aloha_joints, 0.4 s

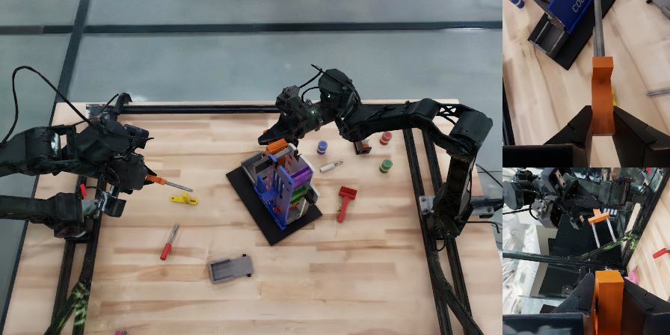R joints -36 109 56 52 -63 83, 141 -11 233, -45 89 0, 10 5 -99, 12. L joints 14 49 52 -58 0 41, 57 241 221, 14 -57 -81, -87 32 -38, 13. Camera -310 11 1041, 43 1 -90, 0 -100 -1
[0.250, 0.854, 0.908, -1.012, 0.004, 0.710, 0.16, -0.632, 1.901, 0.971, 0.906, -1.105, 1.443, 0.15]

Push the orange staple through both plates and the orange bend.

[0.250, 0.854, 0.908, -1.012, 0.004, 0.710, 0.00, -0.630, 1.895, 0.961, 0.910, -1.102, 1.444, 0.00]
